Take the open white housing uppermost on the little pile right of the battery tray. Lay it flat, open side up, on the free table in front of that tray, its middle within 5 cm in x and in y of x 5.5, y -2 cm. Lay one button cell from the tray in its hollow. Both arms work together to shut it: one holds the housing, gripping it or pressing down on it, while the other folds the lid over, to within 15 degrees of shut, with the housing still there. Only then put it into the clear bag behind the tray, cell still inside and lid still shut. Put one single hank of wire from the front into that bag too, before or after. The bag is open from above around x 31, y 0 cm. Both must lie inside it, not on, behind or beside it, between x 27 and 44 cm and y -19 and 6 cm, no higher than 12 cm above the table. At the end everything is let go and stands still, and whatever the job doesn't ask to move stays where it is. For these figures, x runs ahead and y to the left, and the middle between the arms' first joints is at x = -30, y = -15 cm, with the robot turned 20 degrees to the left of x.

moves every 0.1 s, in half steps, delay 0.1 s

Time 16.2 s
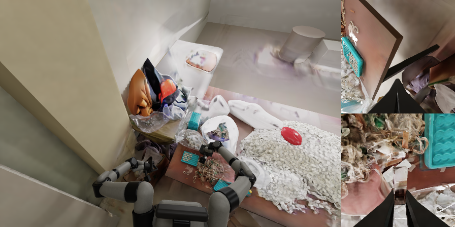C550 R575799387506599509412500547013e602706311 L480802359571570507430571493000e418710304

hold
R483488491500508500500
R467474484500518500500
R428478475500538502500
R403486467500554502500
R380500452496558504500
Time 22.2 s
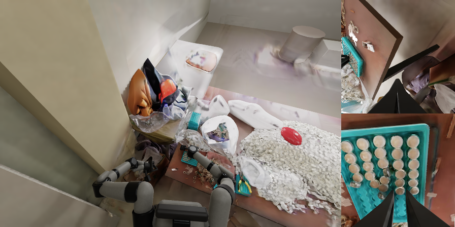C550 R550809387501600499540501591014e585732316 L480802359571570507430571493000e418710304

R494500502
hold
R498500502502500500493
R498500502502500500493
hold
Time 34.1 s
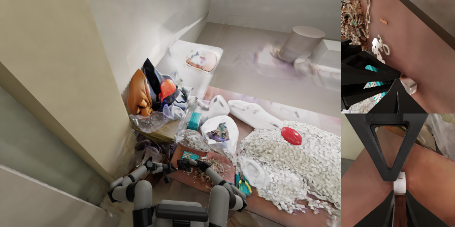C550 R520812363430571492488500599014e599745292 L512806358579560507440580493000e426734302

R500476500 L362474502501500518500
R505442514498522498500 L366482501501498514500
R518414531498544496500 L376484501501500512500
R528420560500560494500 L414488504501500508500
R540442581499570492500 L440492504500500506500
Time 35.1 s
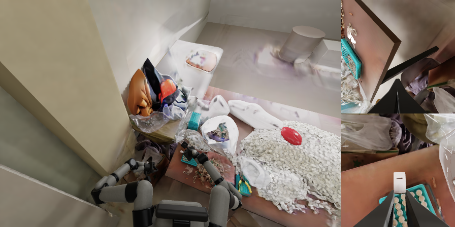C550 R534792394455578545572501569014e588750297 L480804357571570506430571492000e416718298

R528484610498572498500 L497490508
R521500599498560498500 L498494504
R512516585498548500500 L500496502e497510492
R505544568500526500500 Le497510490
R500560558502508502500 L502502496
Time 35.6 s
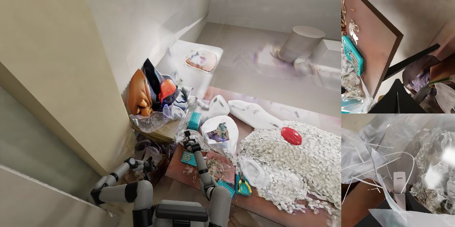C550 R540797417482579558596500529014e565754308 L479800361571570509431572494000e415719298

R499564538 L503510486
R502556524 L500504496
R497530516
R497508512
R499498508 L500496504
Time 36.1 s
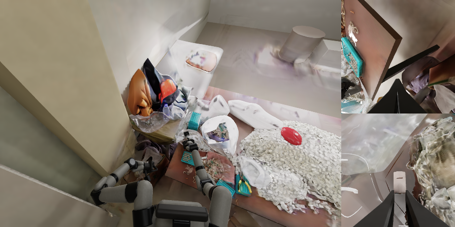C550 R540810421482580558596500529014e560751313 L480802358571570507430571493000e415719297

R500498504
R500496504502502500514
R500496504502502500510
R502496506502500500505
R504498504
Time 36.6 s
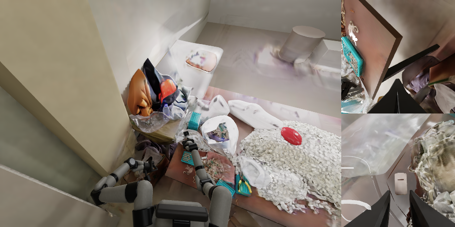C550 R539810422482579558596500529024e559750314 L479802359571570507430571493000e415719297

R504498502
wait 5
R500488500
R502476496
R500444474
R501420456
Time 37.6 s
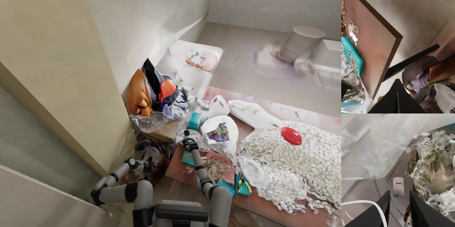C550 R540802421482578559596500529024e562751312 L480802359571570507430571493000e415719297

R499432428492488495500
R502456408487478489500
R498492386477460482500
R495518374470446474500
R501522374470442470500
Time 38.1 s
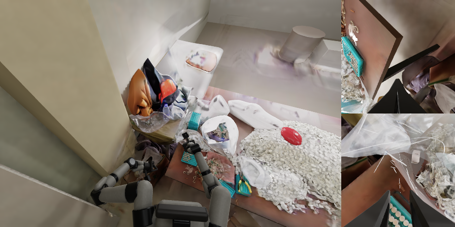C550 R536792398477587543584496554024e576750306 L480802359571570507430571493000e415719297

R510512379472444468500
R508510381472444470500
R508510381472442470500
R510512391474444472500e540380533
R505512403476446474500
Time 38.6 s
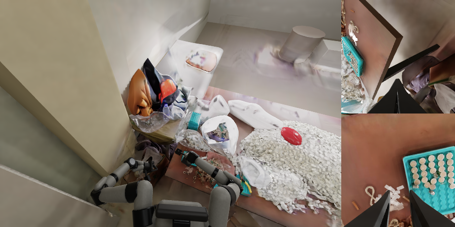C550 R533797365487599508543498590024e594732308 L480802359571570507430571493000e415719297

R508528443489470483500
R504544472498492494500
R499546484
R497538482
R494518494
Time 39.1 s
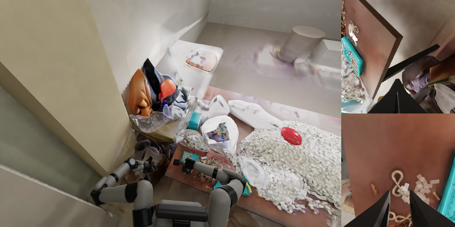C550 R534806356494600501531501595024e595724311 L480802359571570507430571493000e415719297

R496506498
hold
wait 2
R498510500
R496516498
R494530498
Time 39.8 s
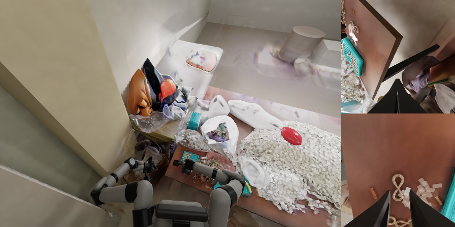C550 R534807356494600501531501595024e595726310 L480802359571570507430571493000e415719297

R490542497
R492532495
R494516494
R498506500
R500506502
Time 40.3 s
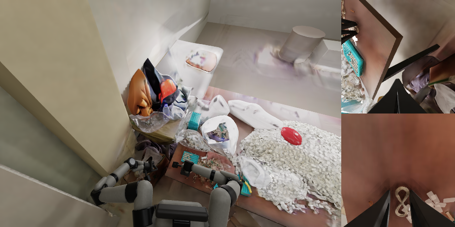C550 R533813356493600501530501595024e593729310 L480802359571570507430571493000e415719297

R500504502
Re496492506
Re496492506
R500504500
R500502500500500500495
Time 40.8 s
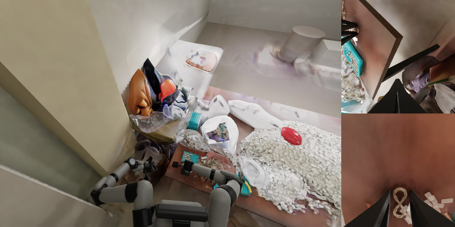C550 R533813356494600501531501595024e592729311 L480802359571570507430571493000e415719297

R500502498500500500495
R498502498500500500492
R500502498500500500492
R500502496500500500493
R500502496500500500495
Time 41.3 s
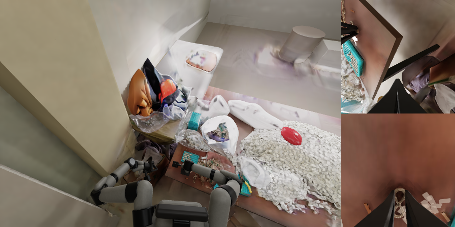C550 R533814357494600502530500595012e592729311 L480802359571570507430571493000e415719297

R500502496498500500495
R500502496498500500495
R500502496498500500506
R500492496
R500482496
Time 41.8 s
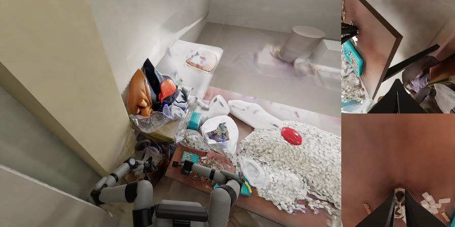C550 R533813357494600502531500595012e593728311 L480802359571570507430571493000e415719297

R502466500
R509452507
R511458511
R511470509
R511484509
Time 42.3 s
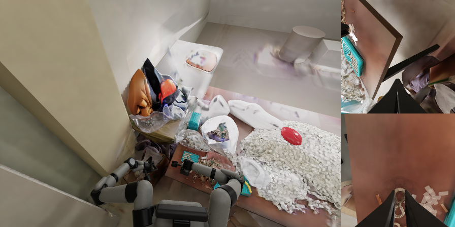C550 R531807355493600501529501596012e594726311 L480802359571570507430571493000e415719297

R511490507e502484506
R509494509e500486506
R511492515506502498500
R507494514
R507494512
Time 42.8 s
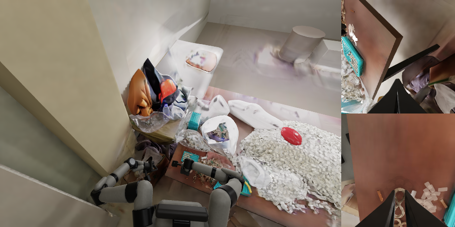C550 R532806355493600500530502595012e594724312 L480802359571570507430571493000e415719297

R505496508
R504498506
R502498506
hold
hold
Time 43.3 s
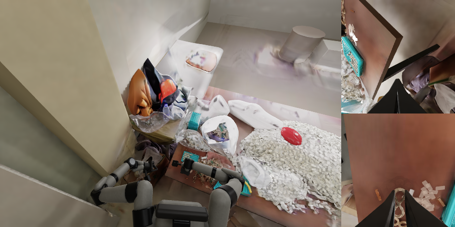C550 R532806355493600501531501595012e594725311 L480802359571570507430571493000e415719297

hold
R505480510502508502500
R507460518506516506500
R511448547513532511500
R515452567513542517500
R512474589513546519500e485554489
R503492602515546521500
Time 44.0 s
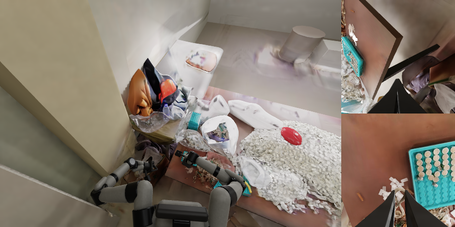C550 R537792374486597519558492581012e593731309 L480802359571570507430571493000e415719297

R492498611516546523500
R486498617516546525500
R484496621518546523500
R482492622520544523500
R480496616520544523500e412518530
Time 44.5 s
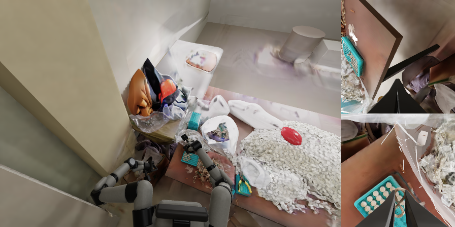C550 R540791405483589542588494548012e579742313 L480802359571570507430571493000e415719297

R484500609520546523500
R480526590511526517500
R475550576503506510500
R479554550
R480536533
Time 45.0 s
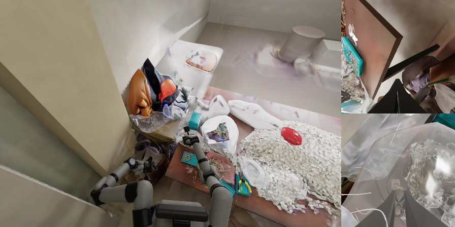C550 R541801426487584552596499527012e563738322 L480802359571570507430571493000e415719297

R475518518502496504500
R478512506
R484504501
R488500501
R488500499500498502514
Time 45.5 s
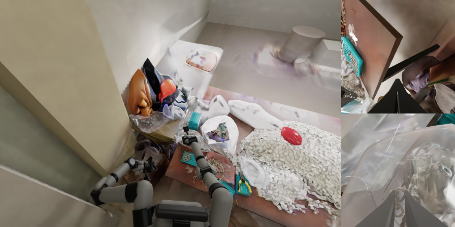C550 R540804428486584553596499528012e559734326 L480802359571570507430571493000e415719297

R488500499500498502513
R488500499500498504508
R490498501
R492500501
R494502498
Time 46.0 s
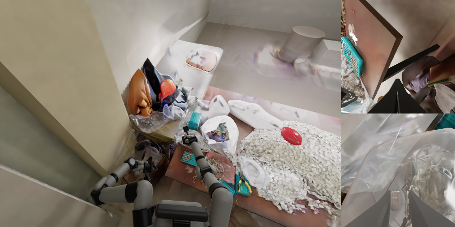C550 R539803429485583553596499528023e559734326 L480802359571570507430571493000e415719297

R494500500
hold
R496500500
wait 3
R502486498
R502472494
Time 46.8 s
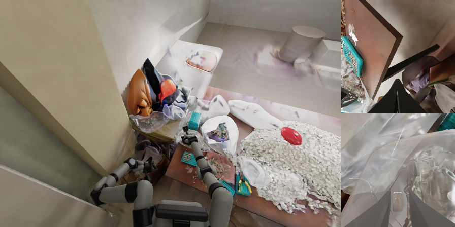C550 R537802429483583553596501529023e561736324 L480802359571570507430571493000e415719297

R509444453
R522426416
R531448376495482492500e592576413
R538476359493464492500
R546496356489460493500
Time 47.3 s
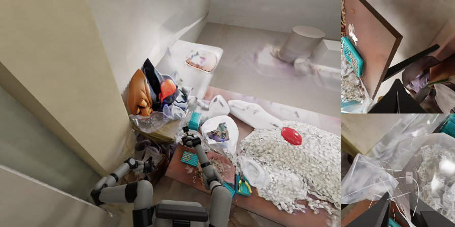C550 R537784409475582552591501542023e575746312 L480802359571570507430571493000e415719297

R547492366491464491500
R533494403495474492500
R526500438496484494500
R516508469496494496500
R509506487
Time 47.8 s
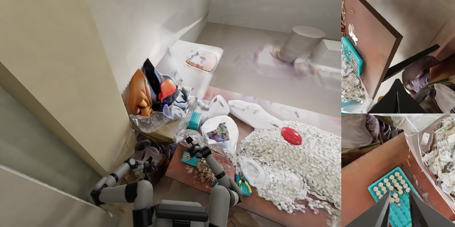C550 R543782389469585543581500559023e594745299 L480802359571570507430571493000e415719297

R504504496e508492499
R502502496
R508502499
R508500503
R504500502
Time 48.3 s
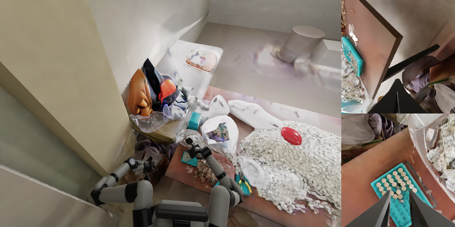C550 R543783388468585541580501560023e595744299 L480802359571570507430571493000e415719297

R504500502
hold
hold
hold
hold
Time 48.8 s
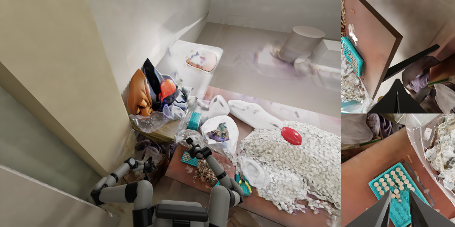C550 R543783388469585542581500559023e596744299 L480802359571570507430571493000e415719297

hold
hold
hold
hold
hold
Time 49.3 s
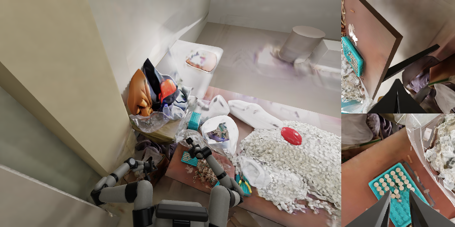C550 R543783388469585542581500559023e596744299 L480802359571570507430571493000e415719297

hold
hold
hold
hold
hold
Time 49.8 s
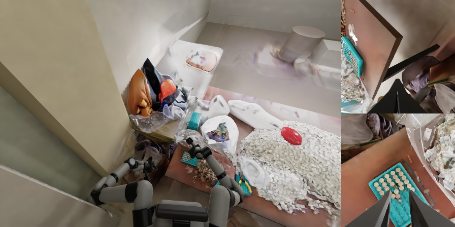C550 R543783388469585542581500559023e596744299 L480802359571570507430571493000e415719297

done
